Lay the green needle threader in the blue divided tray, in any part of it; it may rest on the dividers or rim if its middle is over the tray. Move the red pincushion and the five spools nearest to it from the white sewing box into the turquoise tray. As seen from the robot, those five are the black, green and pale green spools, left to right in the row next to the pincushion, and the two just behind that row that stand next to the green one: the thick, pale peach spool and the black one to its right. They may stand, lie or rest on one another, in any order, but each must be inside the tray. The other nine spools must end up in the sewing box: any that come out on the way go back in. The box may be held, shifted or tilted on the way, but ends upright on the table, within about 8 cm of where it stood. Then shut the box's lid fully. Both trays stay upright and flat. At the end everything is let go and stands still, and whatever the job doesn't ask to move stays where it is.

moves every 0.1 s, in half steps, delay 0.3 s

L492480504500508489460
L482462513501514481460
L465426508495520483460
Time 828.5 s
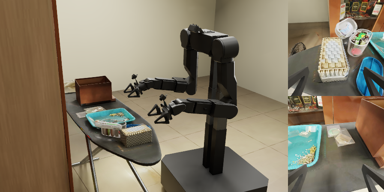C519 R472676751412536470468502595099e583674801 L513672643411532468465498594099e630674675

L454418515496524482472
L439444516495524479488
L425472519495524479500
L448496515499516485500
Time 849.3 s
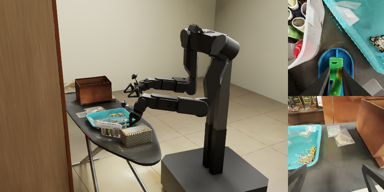C519 R472676751412536470468502595099e583674801 L484694667457590506516501599021e582660653

hold
hold
hold
hold
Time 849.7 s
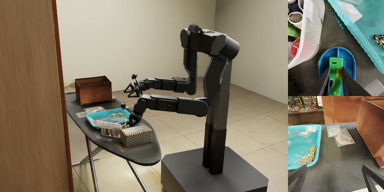C519 R472676751412536470468502595099e583674801 L484695667459591506516501599021e582660653

hold
hold
hold
L499500502500500500514
L500500500500500500511
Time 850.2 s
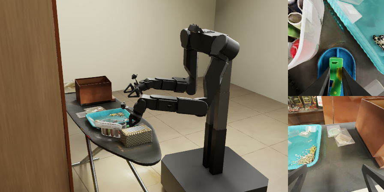C519 R472676751412536470468502595099e583674801 L484695667459591507516500599021e582660653

L500500500500500500506
hold
hold
hold
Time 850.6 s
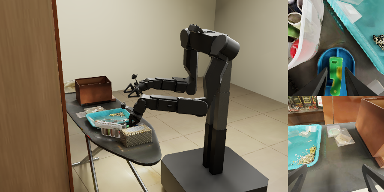C519 R472676751412536470468502595099e583674801 L484696667459591507516500599031e581660653

L503482499500500504500
L504464500500500506500
L507432498498502523500
L510414495498502535500
L513418488498504533495
L507432486500504528495
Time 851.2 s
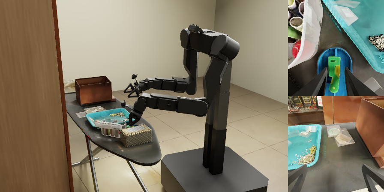C519 R472676751412536470468502595099e583674801 L483691668457590507518501598031e582660652

L479460475505510508494
L457488465510514489500
L450498450506506485500
L450502445507506486500e442442461
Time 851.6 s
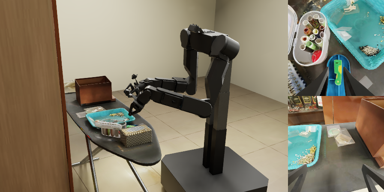C519 R472676751412536470468502595099e583674801 L483676668440579511522504597025e585659649

L458518457511510483500e444440467
L460524447503506480500
L476514468502504488500
L485526482505502487500
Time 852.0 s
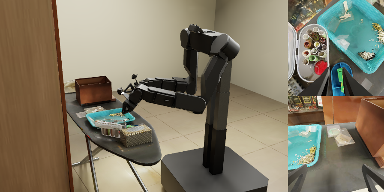C519 R472676751412536470468502595099e583674801 L473673663448582523533494594023e575651643

L491536495506504483500
L489534490504500482500
L486520503505502487500
L492518510505502491500
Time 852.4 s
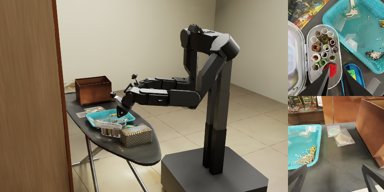C519 R472676751412536470468502595099e583674801 L468677656457586527536488593023e567642640

L499520508503500492500
L502522507503502492500
L500520513502502494500
L496514511502500494500
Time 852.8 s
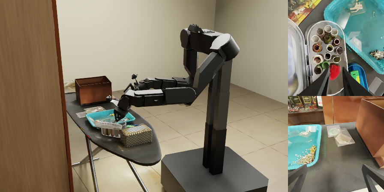C519 R472676751412536470468502595099e583674801 L466680655463588530535483592023e561637640

L498510512
L499506508
L500502506
L499500508
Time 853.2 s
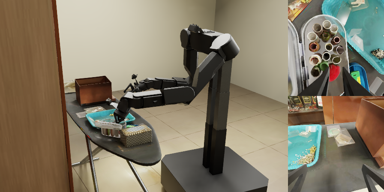C519 R472676751412536470468502595099e583674801 L466684656467589531535481592023e560636641

L500502506
L499500508
L500502506
L500502506
L499502502
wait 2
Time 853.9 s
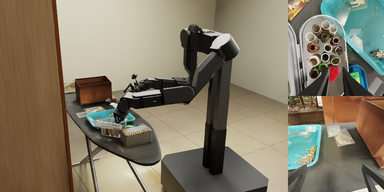C519 R472676751412536470468502595099e583674801 L466684657468589531535480592023e559636641

hold
L501502503502502501500
L500504504
L502510501
L503514499502502501500
L504512500
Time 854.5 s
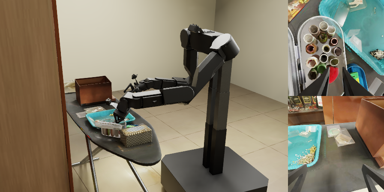C519 R472676751412536470468502595099e583674801 L466684657467589532536480591023e559636642

L503514497
L501514498501500503500
L499518497500502504500
L499516497500502504500
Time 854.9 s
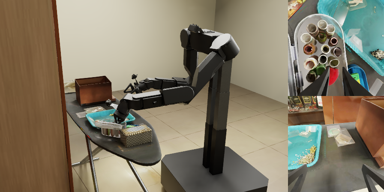C519 R472676751412536470468502595099e583674801 L466686658467588534537479591023e559636642

L496516499500500506500
L491510501498502510500
L497508501500502504495
L503508497500500500495
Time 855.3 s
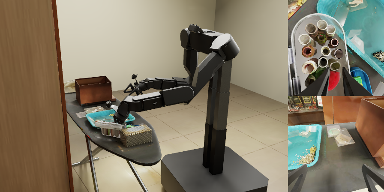C519 R472676751412536470468502595099e583674801 L465688658463586535538480590023e559636642

L503504497500500500492
L503502497500500500492
L503502497500500500495
L503502497500500500495
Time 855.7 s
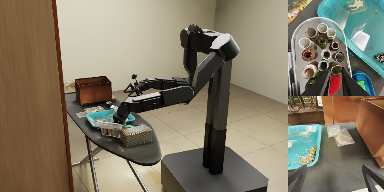C519 R472676751412536470468502595099e583674801 L464689658460585535539481590019e559635642

L501500496500500500506
hold
hold
hold
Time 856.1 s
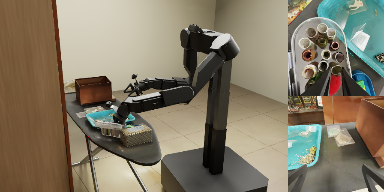C519 R472676751412536470468502595099e583674801 L464689658460585535540481590019e559635642

hold
L500486500
L500472500
L502452501500498506500
L505442498500498511500
L512438496501498513500
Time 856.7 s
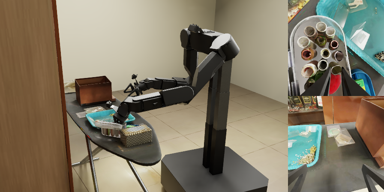C519 R472676751412536470468502595099e583674801 L464688658462586535540482590019e559636642

L514436492500496513500
L511428498500496517500
L510424502499496519500
L508432514500496517500
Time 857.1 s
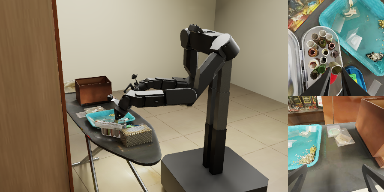C519 R472676751412536470468502595099e583674801 L466678658458584533539484591019e563639640

L505440527501494515500
L496468552503496510500
L489494571502498505500
L488508579504500500500
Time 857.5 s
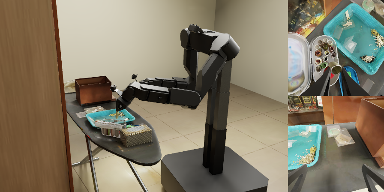C519 R472676751412536470468502595099e583674801 L467664659448580530537489592019e568642640

L489510581504500500500e486510533
L487512576504498501500e484508532
L491510571
L491510578504500500500
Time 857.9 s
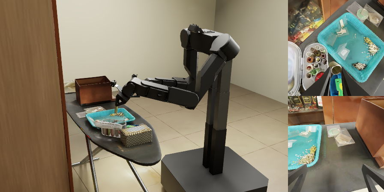C519 R472676751412536470468502595099e583674801 L464662669445578529533488594019e566645645

L487512581
L491512578504500500500
L491514578
L490520573503496499500
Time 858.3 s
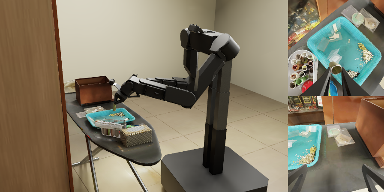C519 R472676751412536470468502595099e583674801 L461663680444578528530487594019e563646651

L491522571
L493538572503500491500e479494533
L490554560502496488500e476488530
L492548546500498489500
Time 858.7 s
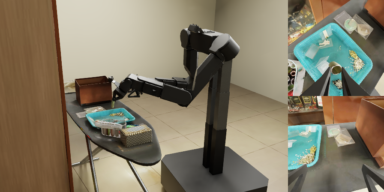C519 R472676751412536470468502595099e583674801 L457663694442576528529487595019e559647660

L489540530500500489500
L486542516499500487500
L486548508497498486500
L493530508499500491500
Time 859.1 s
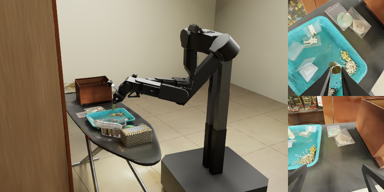C519 R472676751412536470468502595099e583674801 L456673704446579529526483595019e556647665

L497524509500500494500e482478498
L492520505500500496500e481476495
L493522495494502493500
L494520493496498492500
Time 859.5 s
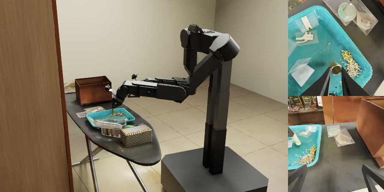C519 R472676751412536470468502595099e583674801 L455681706452583529523481595019e553644668

L495512496
L492504504
L493502508
L493506506
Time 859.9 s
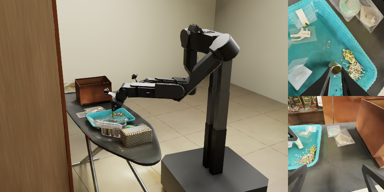C519 R472676751412536470468502595099e583674801 L455686706456586527522481596019e551642668

L496510505e489484494
L496506505e488482491
L496500494
L494498487
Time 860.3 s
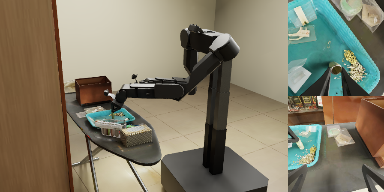C519 R472676751412536470468502595099e583674801 L454688707455585528522480596019e550641668

L496498488
L496498488
L496498492
L498498495
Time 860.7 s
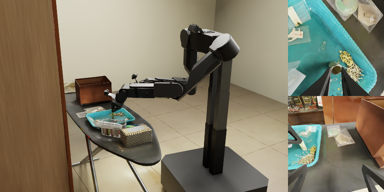C519 R472676751412536470468502595099e583674801 L454688709456585528524481595019e549640668

hold
hold
hold
hold
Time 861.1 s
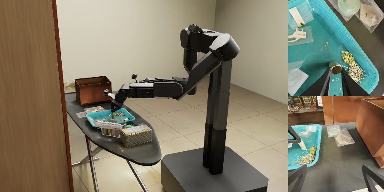C519 R472676751412536470468502595099e583674801 L454688708456585527523482595019e548639668

hold
L499500502500500500514
L500500500500500500513
L500500500500500500509
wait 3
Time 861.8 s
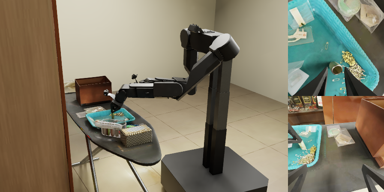C519 R472676751412536470468502595099e583674801 L454688707456585527523482596030e549639668

L503482499
L505462498499502502500
L504432489497508509495
L509414482492512510495
L507440458489512507494
L499468440488512504500
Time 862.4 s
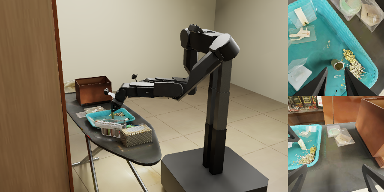C519 R472676751412536470468502595099e583674801 L455685706457586526523483596030e549639665

L501490434489510500500
L503500429488508498500
L506508427488508493500
L505506429489508494500
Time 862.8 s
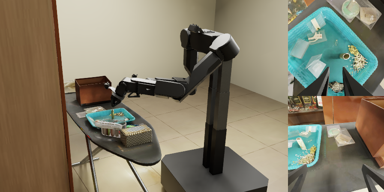C519 R472676751412536470468502595099e583674801 L456675697456587524532490594023e550637657

L502504426489506496500
L505506423487508495500
L506506427488508493500
L504506425489506494500
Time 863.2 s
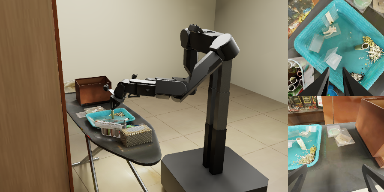C519 R472676751412536470468502595099e583674801 L457675683460589520539497592023e551632650

L503506429489506496500
L504508431489506496500
L504506455493502495500
L502512465493502495500
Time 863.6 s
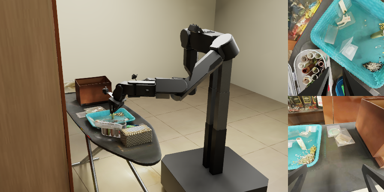C519 R472676751412536470468502595099e583674801 L457676670464592515545503589023e551627644

L503518474492506497500
L504520467492502497500
L505516470494502498500
L504510478
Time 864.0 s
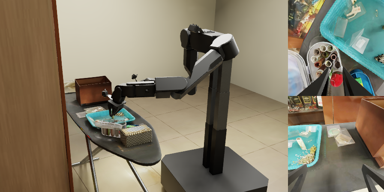C519 R472676751412536470468502595099e583674801 L458677661466593513548506587023e550623641

L503510486
L500514494
L502518494
L501520496497502497500
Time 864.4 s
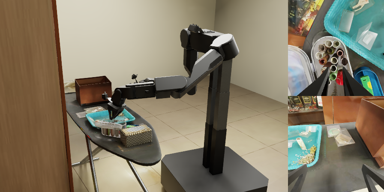C519 R472676751412536470468502595099e583674801 L458679657467594511549507587023e550621641

L500518500
L501514498
L499506508
L498502512
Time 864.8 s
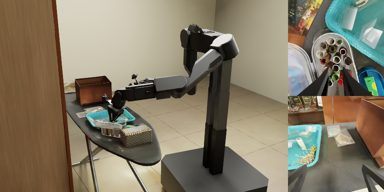C519 R472676751412536470468502595099e583674801 L458682655467594510549508587023e550621641

L497502514
L497502514
L498502512
hold
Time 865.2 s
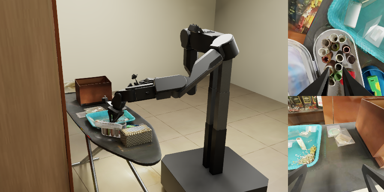C519 R472676751412536470468502595099e583674801 L459683654468594510549508587023e549620641

hold
hold
L500502500497502501500
L502504501
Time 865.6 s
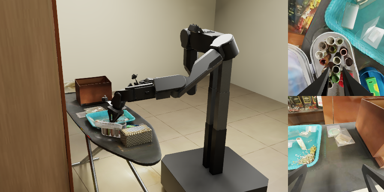C519 R472676751412536470468502595099e583674801 L458683655468594510550508586023e549620642

L503508499
L503512497502502501500
L506516496502504501500
L507518494502504501500
L504518495501504503500
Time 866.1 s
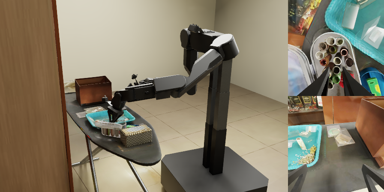C519 R472676751412536470468502595099e583674801 L458684655467594510551509586023e549620642

L505518493
L504516495502504501500
L503514499503506503500
L502508494500500500495
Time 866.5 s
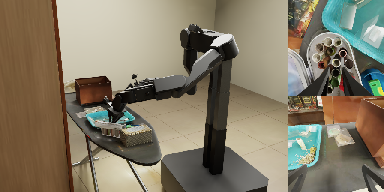C519 R472676751412536470468502595099e583674801 L458686655465593512553509584023e549620642

L501500498498500499495
L500500500500500500492
L500500500499500502492
L500500500499500502495
